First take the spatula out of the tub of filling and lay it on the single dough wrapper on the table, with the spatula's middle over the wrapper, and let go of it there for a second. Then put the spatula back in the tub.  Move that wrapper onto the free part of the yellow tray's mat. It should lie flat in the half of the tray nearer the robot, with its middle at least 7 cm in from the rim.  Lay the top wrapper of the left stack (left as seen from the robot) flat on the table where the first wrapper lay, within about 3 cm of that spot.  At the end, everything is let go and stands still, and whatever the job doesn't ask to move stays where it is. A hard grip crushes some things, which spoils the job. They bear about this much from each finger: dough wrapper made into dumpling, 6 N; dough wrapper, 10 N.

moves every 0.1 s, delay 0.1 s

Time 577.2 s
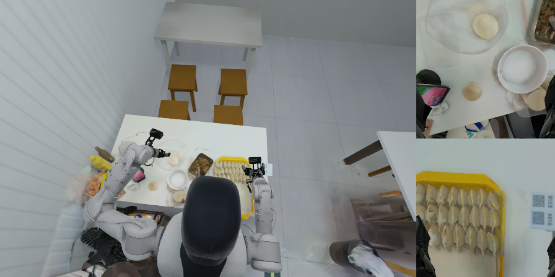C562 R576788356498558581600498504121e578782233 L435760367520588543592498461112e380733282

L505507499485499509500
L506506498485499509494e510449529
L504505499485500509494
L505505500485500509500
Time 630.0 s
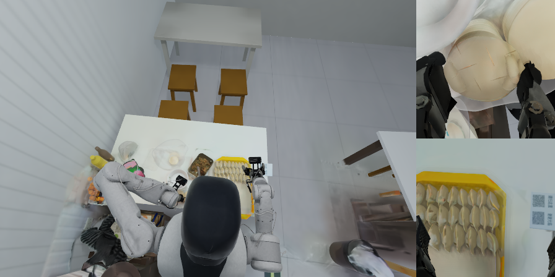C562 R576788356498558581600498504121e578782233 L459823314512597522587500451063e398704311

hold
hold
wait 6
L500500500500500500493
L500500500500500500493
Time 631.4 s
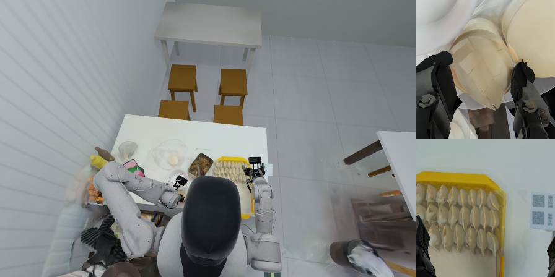C562 R576788356498558581600498504121e578782233 L459822313512597521587500451050e398703311

L500499501500501500491
L500500500500500500493
L500500500500500500490
L500500500500500499491
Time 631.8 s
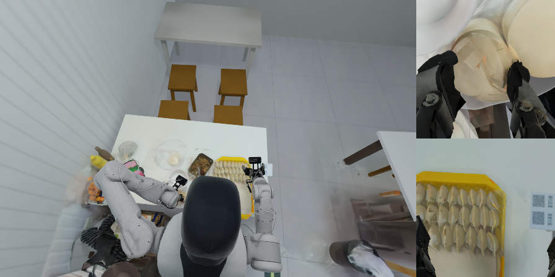C562 R576788356498558581600498504121e578782233 L459822314512597522587500451043e400702311

L500500499500500500487
L499500500500500500488e509493505
L500500500500500500490e508493504
L499500500500501500490
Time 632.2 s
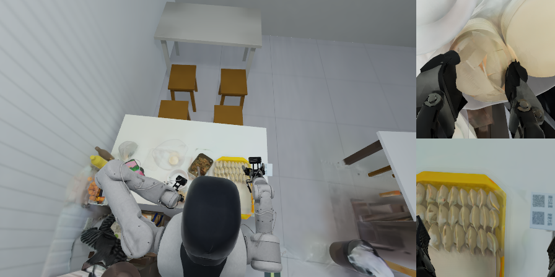C562 R576788356498558581600498504121e578782233 L459822313512597522587500451039e401701312

L500500500500500500490
hold
hold
hold
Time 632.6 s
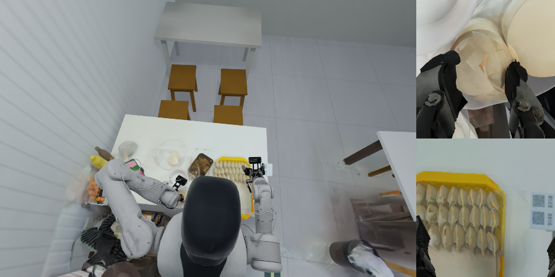C562 R576788356498558581600498504121e578782233 L459822313512597522587500451039e401700312

hold
L500499500
L500493500
L500487500
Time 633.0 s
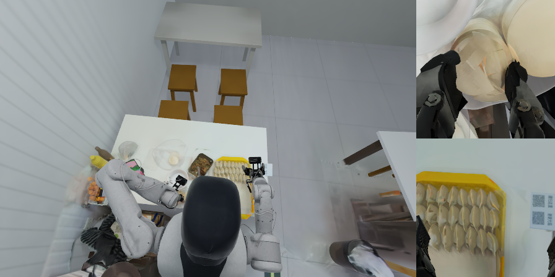C562 R576788356498558581600498504121e578782233 L459822313512597521587500451039e402699312

L500481501
L500479501e500479495
L501487502501500500493e502485498
L501495503
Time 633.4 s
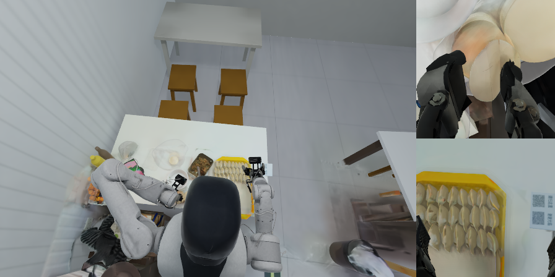C562 R576788356498558581600498504121e578782233 L458815313512597521587500451030e401694311

hold
hold
hold
hold
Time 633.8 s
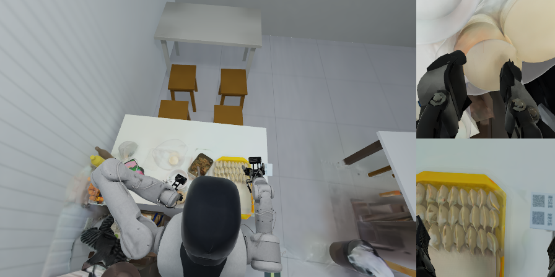C562 R576788356498558581600498504121e578782233 L458815313512597522587500451029e401693311

hold
hold
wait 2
L501500499501507500506
L501501497502513500506
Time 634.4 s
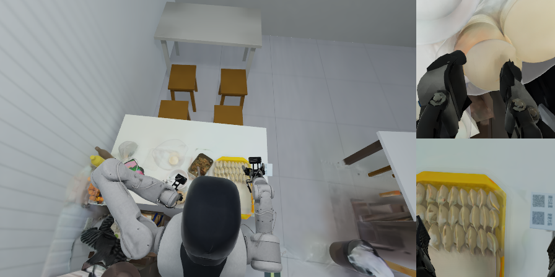C562 R576788356498558581600498504121e578782233 L459814314513597522586500449030e402692311

L499501495502515500511
L498501495502515500508
L498501496502515501511
L499501496502515501507
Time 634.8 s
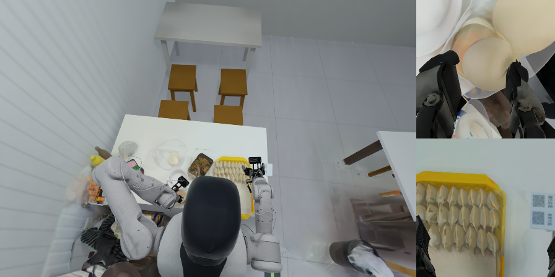C562 R576788356498558581600498504121e578782233 L459815312518596522573502432043e406689312

L499501496502516500511
L498502496502516500507
L498502497502515500511
L499501497502515499508e506496501
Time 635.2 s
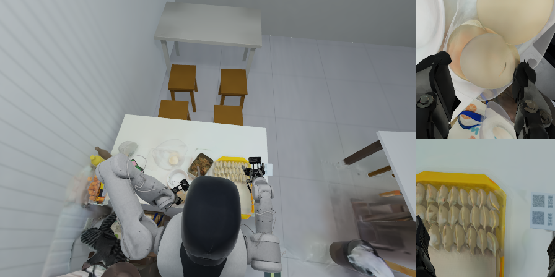C562 R576788356498558581600498504121e578782233 L460815310524595520552505415057e411685314

L499501498503515499511e505496501
L498502497502514500507
L498502496502515500510
L498501498502515499507
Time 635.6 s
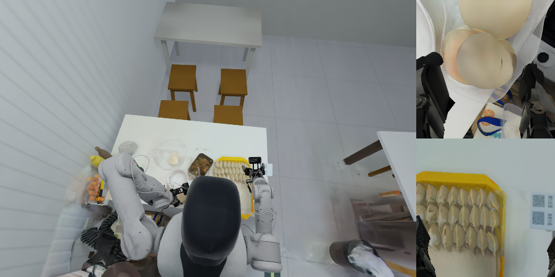C562 R576788356498558581600498504121e578782233 L460815309530594518534507406068e414683314

L498501499501508500505
L498501501
hold
hold
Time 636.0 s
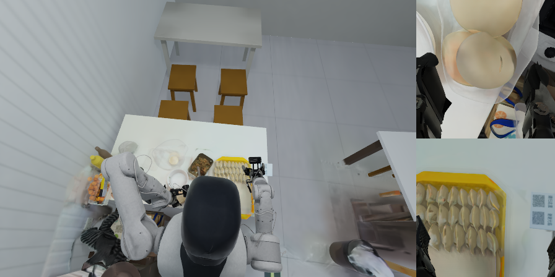C562 R576788356498558581600498504121e578782233 L460815309532593516525508403074e417683315

hold
L499507500498500500500
L499512499
L500513500498500499500
L501508499
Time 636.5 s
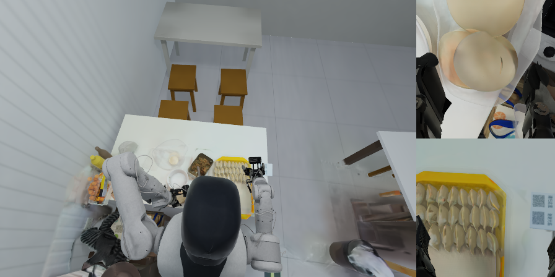C562 R576788356498558581600498504121e578782233 L460818309532594514525506403074e417685316

L500506500
L500506500499500499500
L500507500
L500505500
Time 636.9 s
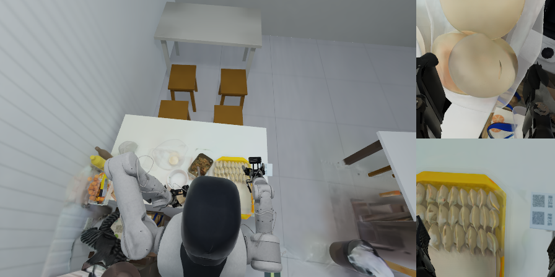C562 R576788356498558581600498504121e578782233 L460821309533594513525505403074e417687317

L501504500
L501504500
L500504500
L500504500
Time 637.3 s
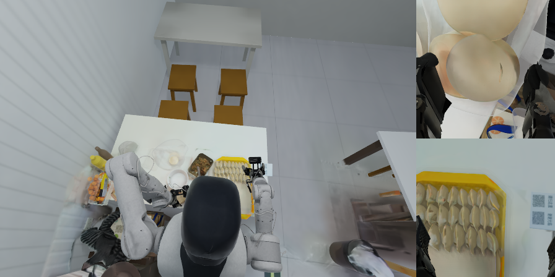C562 R576788356498558581600498504121e578782233 L460823309533594513525505403074e417689317

L501503500
hold
hold
hold
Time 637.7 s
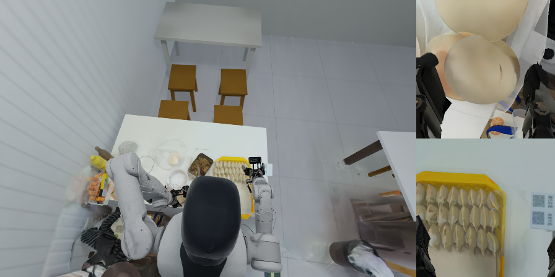C562 R576788356498558581600498504121e578782233 L460824309533594513525505403074e417690318

hold
L500500500499500500487
L500500500499500500487
L500500499500500500491
L500500498
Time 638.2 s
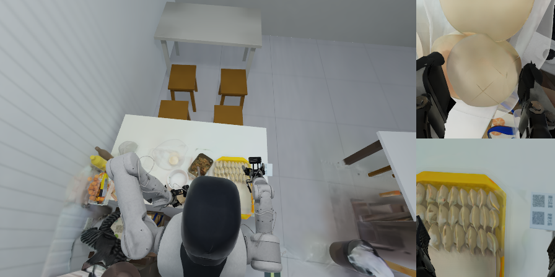C562 R576788356498558581600498504121e578782233 L460824309533593513525505403064e417690318

L500500497
L500500498
hold
hold
